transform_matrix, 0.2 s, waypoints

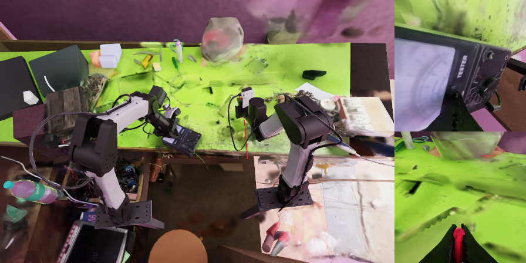R 444 -216 47, 92 15 -37, 17 -98 4, 8. L 277 83 61, -20 -50 -84, -25 -80 54, 0. Camera -111 24 839, 46 -3 -89, -10 -99 -2
right matrix: 0.357 0.175 0.918 0.444 0.103 -0.984 0.147 -0.216 0.928 0.042 -0.369 0.047; gripper: 0.008
left matrix: 0.947 -0.246 -0.205 0.277 -0.317 -0.805 -0.501 0.083 -0.041 0.540 -0.841 0.061; gripper: 0.000

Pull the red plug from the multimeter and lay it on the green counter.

right matrix: 0.342 0.220 0.913 0.457 0.084 -0.975 0.204 -0.210 0.936 0.007 -0.352 0.043; gripper: 0.000
left matrix: 0.953 -0.220 -0.210 0.272 -0.292 -0.855 -0.428 0.098 -0.085 0.469 -0.879 0.036
